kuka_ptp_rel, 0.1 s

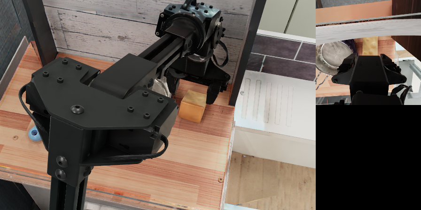R joints -14 26 2 2 59 -8, 364 -86 68, -1 1 -100, -11 -99 -1, 50. Camera -6 -107 618, 51 11 -85, 20 -98 0

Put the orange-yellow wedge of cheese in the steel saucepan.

PTP_REL {A1 0.02, A2 0.15, A3 -0.45, A4 0.00, A5 0.34, A6 0.02}
GRIP(51.0)
